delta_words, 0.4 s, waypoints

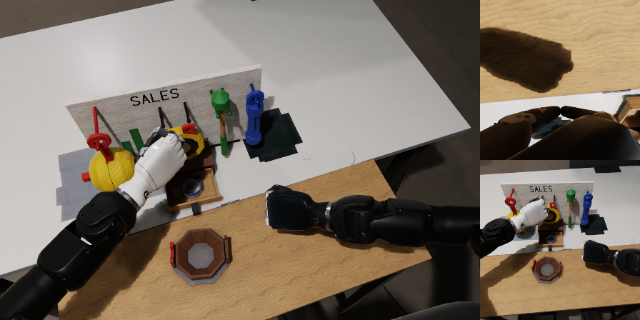R 84 800 344, -10 90 43, -98 -2 -19, 0, tips -30 96 167, -31 124 173, -32 98 117, -52 101 114, -69 103 109. L -156 656 438, -20 26 94, 96 -11 24, 25, tips -7 88 173, -7 135 184, 6 98 122, 25 101 123, 44 103 122. Camera 862, 0 87 50, 100 0 0

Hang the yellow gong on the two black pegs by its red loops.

R right 3 down 2 near 1 tipaway 1 ccw 1 tipright 1 L away 3 tipleft 1 close 25t500500500
